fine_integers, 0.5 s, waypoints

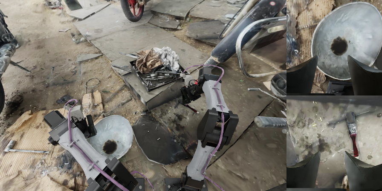R 436 -225 123, 40 30 -87, 52 -85 -6, 51. L 223 334 137, 59 1 -81, 25 -95 17, 64. Camera -53 64 763, 64 -2 -77, -2 -100 1
43648,-22530,12268,-27653,-7501,-7087,5055,22293,33389,13654,28747,4489,9328,6392

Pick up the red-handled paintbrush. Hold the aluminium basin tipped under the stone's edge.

49084,-25284,8197,-25972,-10323,-7954,5019,21332,37113,9395,27447,5123,10369,5805
